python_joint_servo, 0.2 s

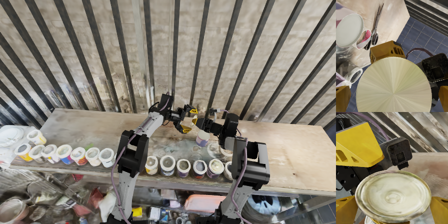R joints -13 106 54 38 -71 38, 439 -148 201, 52 85 -7, 51 -37 -78, 73. L joints -22 127 107 -25 60 -77, 446 -131 203, 0 -93 -36, 46 -32 83, 90. Camera -105 36 872, 68 -4 -73, -5 -100 1
right.servo_j([-0.228, 1.845, 0.947, 0.656, -1.244, 0.665])
right.gripper.move(0.073)
left.servo_j([-0.392, 2.219, 1.876, -0.435, 1.045, -1.339])
left.gripper.move(0.090)

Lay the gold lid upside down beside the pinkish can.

right.gripper.move(0.062)
left.gripper.move(0.086)
